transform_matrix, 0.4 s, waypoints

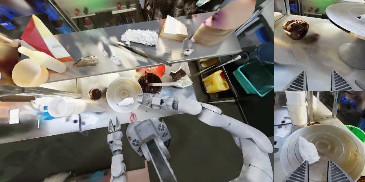R 505 -116 251, 54 61 -59, 76 -65 3, 38. L 467 159 103, 80 -17 -57, -16 -99 7, 49. Camera 483 -86 920, 12 -6 -99, -50 -87 -1
right matrix: 0.363 0.762 0.536 0.505 0.461 -0.647 0.607 -0.116 0.809 0.027 -0.587 0.251; gripper: 0.038
left matrix: 0.577 -0.157 0.801 0.467 -0.035 -0.985 -0.167 0.159 0.816 0.068 -0.574 0.103; gripper: 0.049

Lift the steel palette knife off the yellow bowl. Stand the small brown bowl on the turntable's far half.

right matrix: 0.368 0.691 0.622 0.488 0.337 -0.722 0.604 -0.135 0.867 -0.013 -0.499 0.241; gripper: 0.040
left matrix: 0.582 -0.153 0.799 0.509 -0.018 -0.984 -0.175 0.192 0.813 0.088 -0.575 0.113; gripper: 0.050
